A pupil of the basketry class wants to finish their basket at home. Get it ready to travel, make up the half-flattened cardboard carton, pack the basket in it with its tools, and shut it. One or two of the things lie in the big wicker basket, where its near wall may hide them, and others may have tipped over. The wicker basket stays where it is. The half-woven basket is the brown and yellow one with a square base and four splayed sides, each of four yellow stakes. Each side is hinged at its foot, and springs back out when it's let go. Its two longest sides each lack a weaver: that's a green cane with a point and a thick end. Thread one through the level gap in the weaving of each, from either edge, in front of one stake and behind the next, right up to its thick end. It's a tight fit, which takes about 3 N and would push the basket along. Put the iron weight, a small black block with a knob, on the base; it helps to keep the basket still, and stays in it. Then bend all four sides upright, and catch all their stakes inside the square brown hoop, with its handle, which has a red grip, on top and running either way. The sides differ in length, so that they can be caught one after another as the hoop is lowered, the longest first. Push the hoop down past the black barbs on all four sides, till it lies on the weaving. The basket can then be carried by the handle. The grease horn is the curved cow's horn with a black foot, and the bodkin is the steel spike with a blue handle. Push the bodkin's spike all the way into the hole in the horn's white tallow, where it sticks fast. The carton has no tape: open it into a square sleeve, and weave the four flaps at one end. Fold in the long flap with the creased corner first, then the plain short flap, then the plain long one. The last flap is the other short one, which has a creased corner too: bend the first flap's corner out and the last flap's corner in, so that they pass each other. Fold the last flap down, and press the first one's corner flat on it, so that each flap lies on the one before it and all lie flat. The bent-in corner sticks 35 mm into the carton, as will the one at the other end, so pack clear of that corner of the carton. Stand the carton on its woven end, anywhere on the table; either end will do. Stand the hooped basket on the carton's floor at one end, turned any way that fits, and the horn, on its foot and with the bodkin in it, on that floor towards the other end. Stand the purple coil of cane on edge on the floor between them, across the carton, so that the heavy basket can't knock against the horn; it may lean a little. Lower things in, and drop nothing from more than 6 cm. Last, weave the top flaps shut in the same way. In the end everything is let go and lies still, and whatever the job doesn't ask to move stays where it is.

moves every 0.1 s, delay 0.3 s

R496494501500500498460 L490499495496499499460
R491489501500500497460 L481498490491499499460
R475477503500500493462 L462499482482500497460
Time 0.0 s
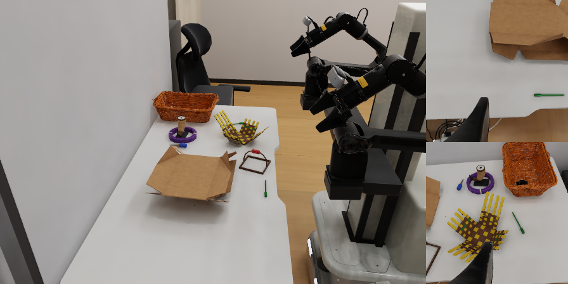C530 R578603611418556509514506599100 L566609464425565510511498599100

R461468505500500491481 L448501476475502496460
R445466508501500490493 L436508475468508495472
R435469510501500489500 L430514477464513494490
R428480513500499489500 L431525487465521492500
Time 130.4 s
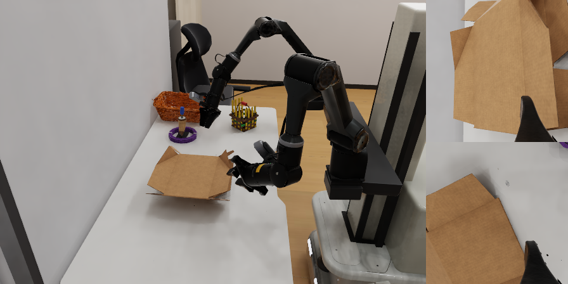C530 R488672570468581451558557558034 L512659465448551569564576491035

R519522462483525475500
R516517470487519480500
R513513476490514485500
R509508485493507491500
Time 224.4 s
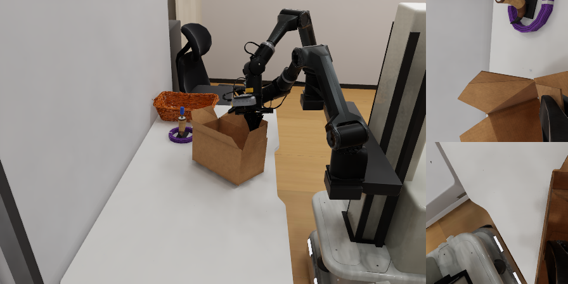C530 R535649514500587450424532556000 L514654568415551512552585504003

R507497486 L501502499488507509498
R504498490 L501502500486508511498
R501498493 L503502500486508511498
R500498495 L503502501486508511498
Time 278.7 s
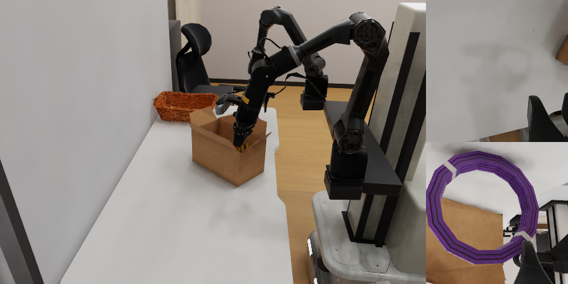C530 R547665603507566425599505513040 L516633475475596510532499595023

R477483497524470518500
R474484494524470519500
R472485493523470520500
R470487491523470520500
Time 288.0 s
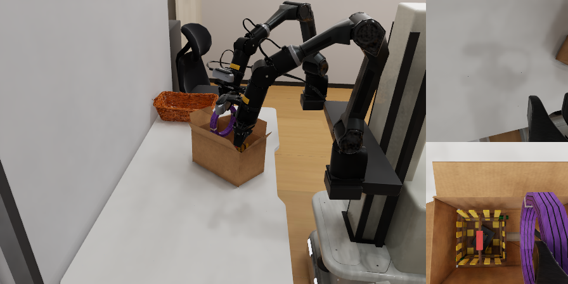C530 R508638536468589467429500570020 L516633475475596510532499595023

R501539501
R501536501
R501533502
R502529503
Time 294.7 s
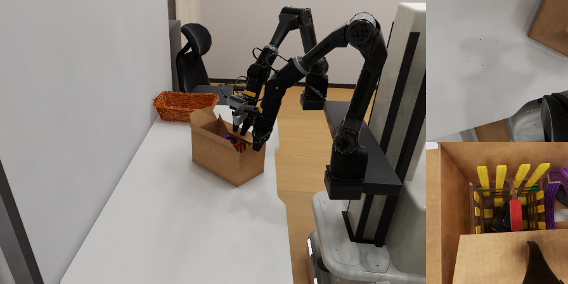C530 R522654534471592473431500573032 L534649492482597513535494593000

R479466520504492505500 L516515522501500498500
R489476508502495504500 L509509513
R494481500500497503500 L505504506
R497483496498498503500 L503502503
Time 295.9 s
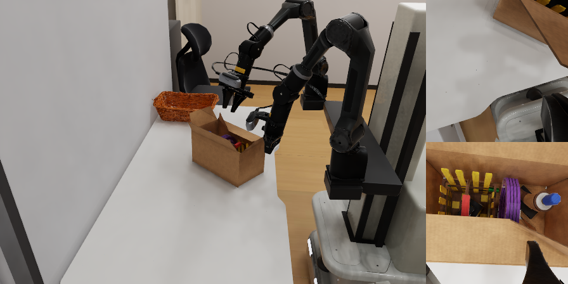C530 R512639544468591475424491564032 L543657503484598515536492593000

hold
hold
R498501507501499500468 L495495506
R496501515502498501468 L490491512
R492501532504495502484 L481482521
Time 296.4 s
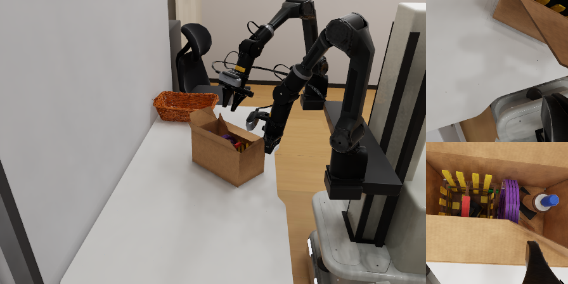C530 R512638544467591475424491564032 L543657503484598515536492593000

R487502548506494503500 L475476526
R484503556507492504500 L474480526
R482504558507491505500 L475487525
R481506557507491505500 L482496520500499499500
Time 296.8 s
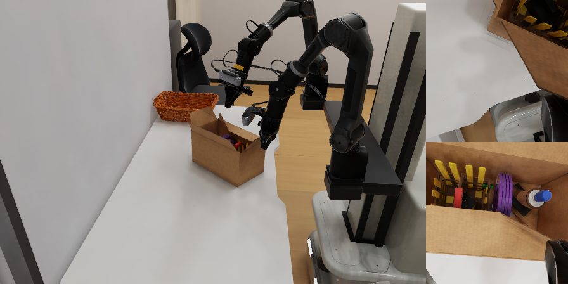C530 R511638552468592477421487560000 L538653508484598515537492593000

R480507556507491505500 L486500517
R477512544507491506500 L482509521
R474517534507491506500 L476518526
R473523515506492505500 L478521524
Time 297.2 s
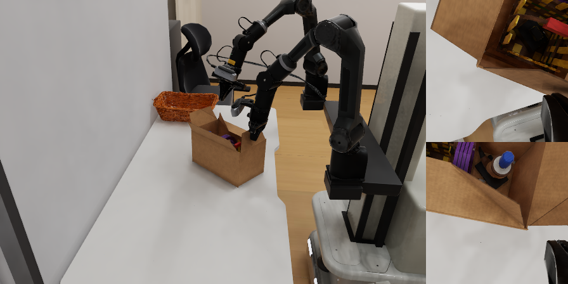C530 R505639571466592480416480550000 L531651515485598513537493593000

R472526502506493504500 L481519520503499502500
R475522494504495503500 L488511512503499502500
R478519493504496503500 L493506507
R486513495502497503500 L498505502
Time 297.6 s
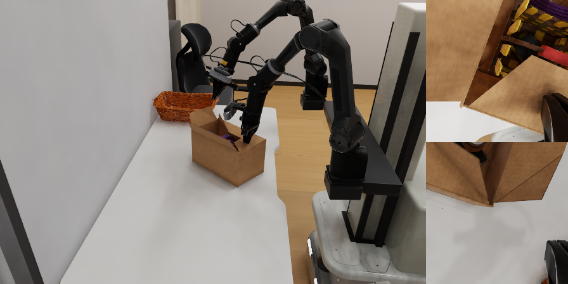C530 R498645579464592483412473540000 L526658521485598513537493593000

R492508497501498502500 L499503501
R495504499 L496488499499501500500
R497503499 L493472498499503500500
R497504500 L479456486498505501500
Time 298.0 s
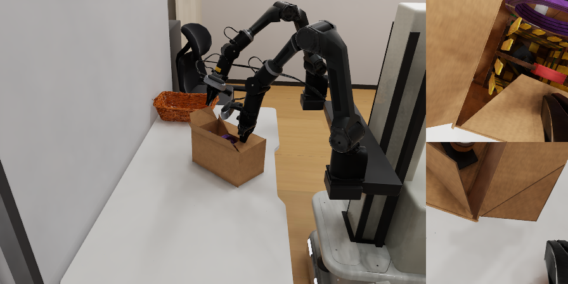C530 R493649578463591484412471537000 L524658523484597515537492592000

R498504500 L465444474498505502500
R498503500 L451452463498505502500
R498502500 L446463458498505501500
L447484457498506501500
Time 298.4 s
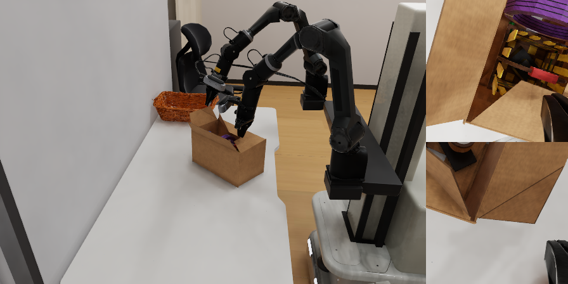C530 R493650578462591484412470537000 L519648520483598514542495590000

L450501459498506500500
L467529473498506500500
L481548486498506500500
L499536502499504500500
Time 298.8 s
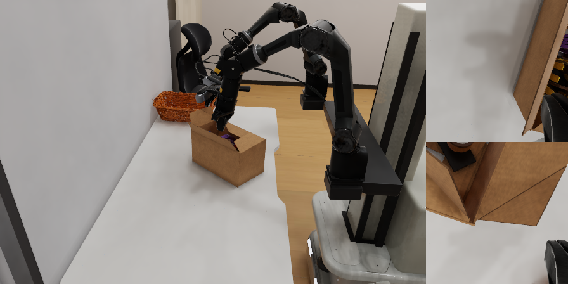C530 R492650577462591484412470537000 L500641506481597513548498588000

L510517510
L522500521
L530493529
L531488532
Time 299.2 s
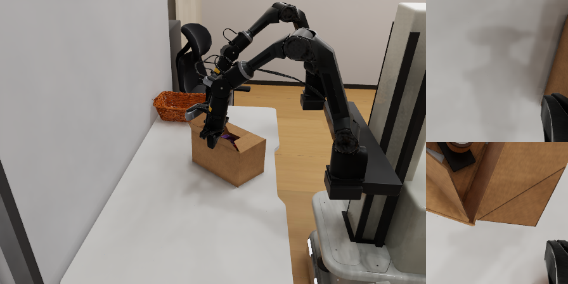C530 R492650577462591484412470537000 L498653504484598511553499585000

L532489533
L524493525
L516496516
L516507514
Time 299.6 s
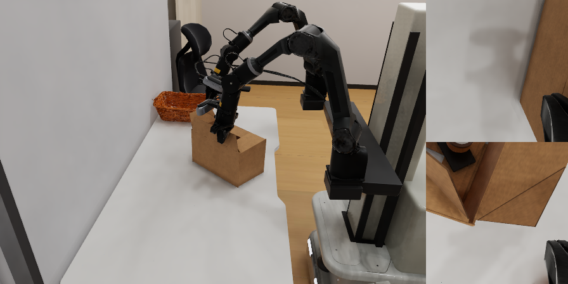C530 R492650577462591484412470537000 L507652514483598511554500584000

L520518518502499500500
L519523517
L516526513
L511518507
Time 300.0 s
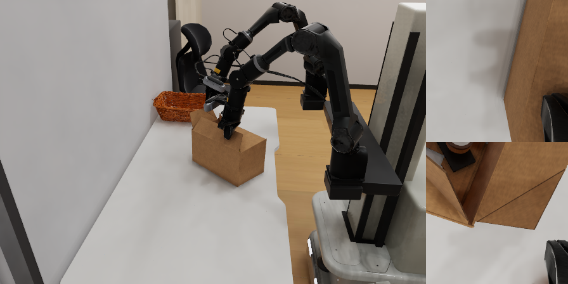C530 R492650577462591484412470537000 L512653519481598511553500585000

L508512503
L507506500
L506505499498500497500
L507491496500502499500
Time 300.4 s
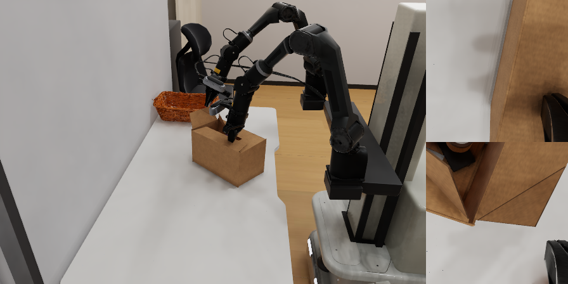C530 R492650577462591484412470537000 L514657522480597514553499585000

L508478494502504502500
L508462488507509509500
L504449484512513516500
L501454481514514518500
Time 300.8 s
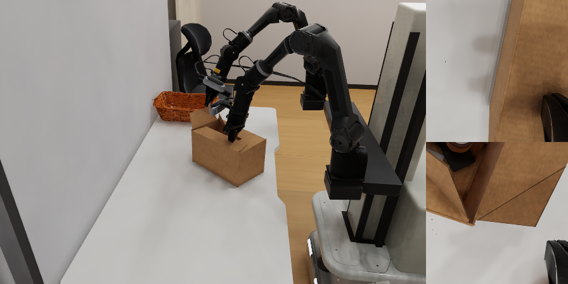C530 R492650577462591484412470537000 L515656522480597514555499584000

L499464479513513518500
L498478485508508512500
L497488493505503506500
L497493498503499502500
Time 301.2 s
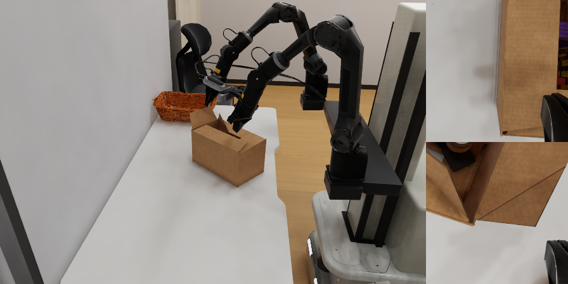C530 R492650577462591484412470537000 L518642516468590531568498573000

L497495498
L498495498
L498495498
L498496499
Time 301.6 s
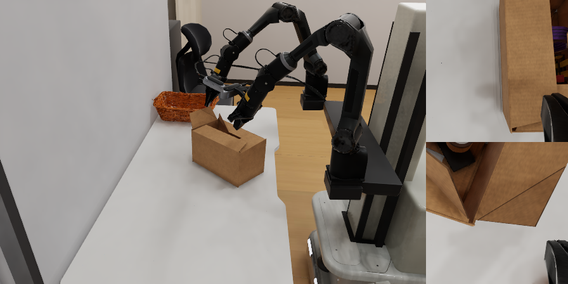C530 R492650577462591484412470537000 L518640515466587536571499570000

L499498499
hold
hold
hold
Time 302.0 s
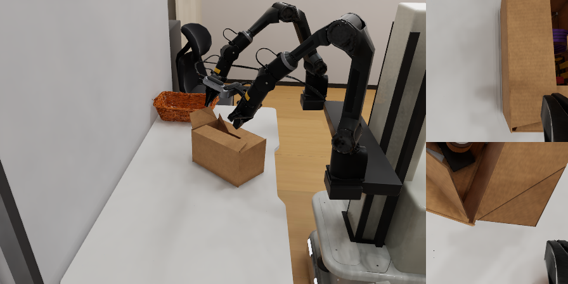C530 R492650577462591484412470537000 L517639514465586536570498571000

hold
R503498495 L502493498501500502540
R505496490 L504486496503499504540
R508494484 L505479493504498505528
R510491481 L506475492505498506508
R512490480 L508472491506498507500
R513490480 L509471491507498507500
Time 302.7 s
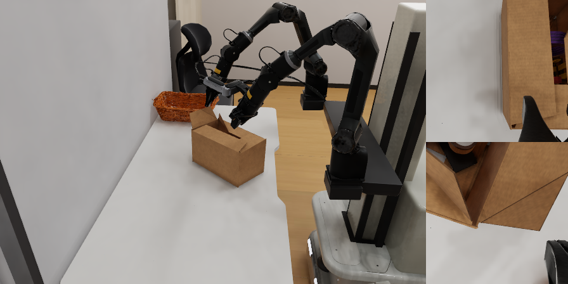C530 R493650575462591484412469535000 L518635513462584538569499572039

R512494484 L509471491506498507500
R511497486 L509472491506498507500
R509501485 L508476492505499505500
R508503482 L508480493505499504500
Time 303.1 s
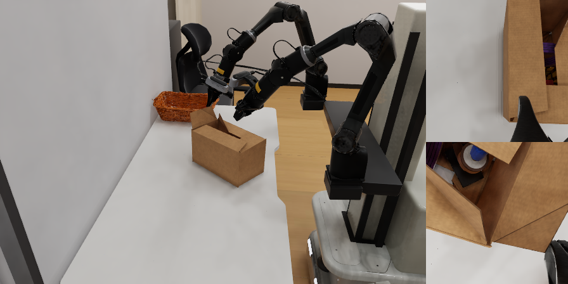C530 R495647568460590484412468535000 L521625510453577543567499574039

R505506482 L506489496503500502500
R503509484 L505496499
R503507490 L504501500
R503505494 L503502500
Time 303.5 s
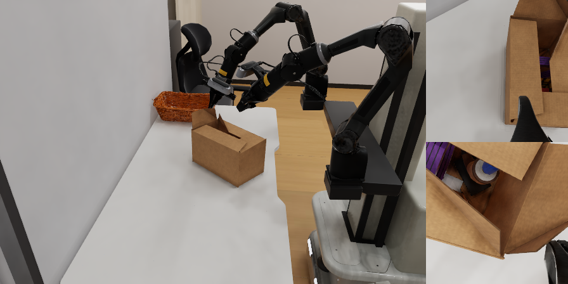C530 R496647563461591484412468535000 L522617508446570547565499576039

R503503497 L503502501
R504503497 L503502501
R505500500 L502502501
R507497502
